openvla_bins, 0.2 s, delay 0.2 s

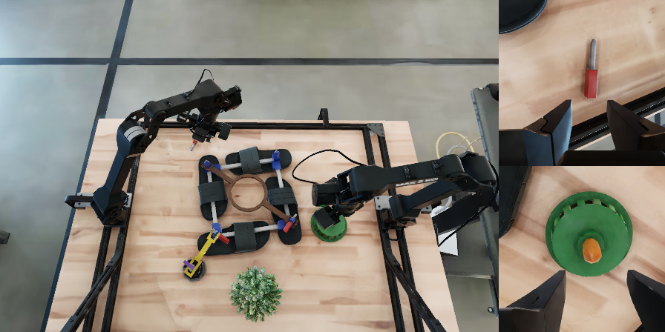R 268 145 963, 1 43 90, 85 -48 22, 43. L -174 -121 1132, -33 33 89, -91 -36 -20, 25. Camera 1054, 0 -43 -90

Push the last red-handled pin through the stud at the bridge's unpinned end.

128 128 128 128 128 128 139 129 128 128 129 128 127 84
